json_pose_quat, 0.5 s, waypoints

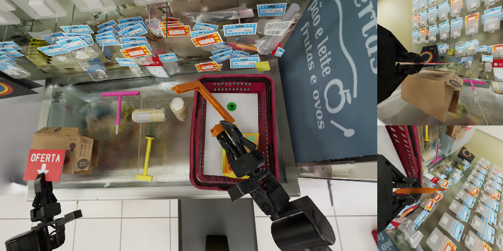R 434 -35 293, 87 49 -10, 44 -64 63, 16. L 285 673 176, 95 30 0, -1 1 -100, 5. Camera 296 -6 882, 24 12 -96, -1 -99 -13
{"right": {"position": [0.434, -0.035, 0.293], "rotation": [0.057, 0.613, 0.418, 0.668], "gripper": 0.016}, "left": {"position": [0.285, 0.673, 0.176], "rotation": [0.571, -0.570, 0.421, -0.415], "gripper": 0.005}}

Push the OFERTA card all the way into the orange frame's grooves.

{"right": {"position": [0.464, -0.002, 0.290], "rotation": [0.228, 0.600, 0.416, 0.645], "gripper": 0.000}, "left": {"position": [0.325, 0.621, 0.216], "rotation": [0.571, -0.568, 0.418, -0.420], "gripper": 0.000}}
